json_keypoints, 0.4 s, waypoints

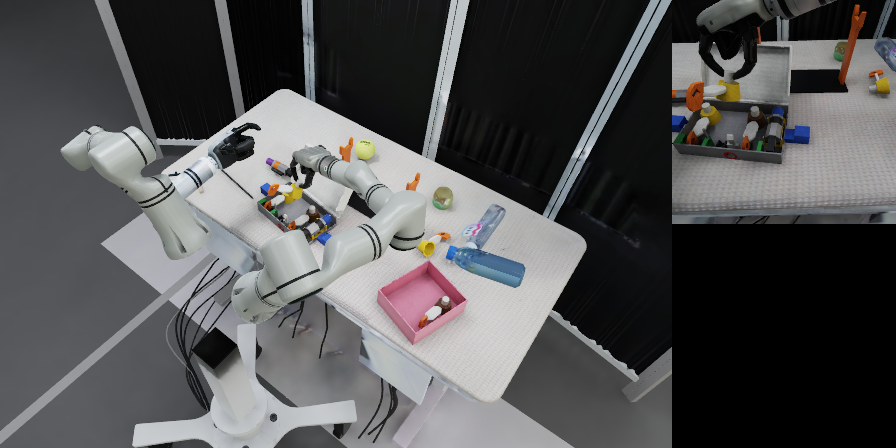R 371 115 145, -51 24 -83, 35 94 6, 16, tips -15 99 105, -32 115 132, -29 87 77, -41 86 60, -60 81 54. L 335 230 279, 38 -63 67, 87 49 -3, 51, tips 19 89 119, 43 130 141, 36 84 80, 49 85 63, 64 81 53. Camera -328 -574 1150, 50 40 -77, 63 -78 0
{"right": {"points": [431.7, 85.9, 244.1, 364.3, 98.3, 144.0, 376.7, 131.6, 146.1], "thumb": [-14.5, 99.0, 105.4], "index": [-31.8, 114.6, 132.0], "middle": [-28.6, 86.9, 77.5], "ring": [-40.9, 86.0, 60.1], "little": [-59.9, 80.9, 54.4]}, "left": {"points": [288.7, 305.8, 198.3, 365.4, 247.0, 277.8, 303.8, 212.5, 280.2], "thumb": [19.5, 88.6, 119.5], "index": [42.6, 129.6, 141.0], "middle": [35.6, 84.3, 80.5], "ring": [48.6, 85.3, 63.4], "little": [64.2, 81.1, 53.3]}}

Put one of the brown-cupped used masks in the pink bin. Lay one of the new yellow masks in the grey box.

{"right": {"points": [411.6, 135.7, 211.0, 390.3, 130.2, 92.6, 393.2, 150.0, 92.9], "thumb": [-14.6, 98.9, 105.5]}, "left": {"points": [288.7, 305.8, 198.4, 368.6, 248.8, 277.8, 300.6, 210.6, 280.4], "thumb": [19.2, 89.2, 118.8], "index": [42.6, 129.2, 141.0]}}
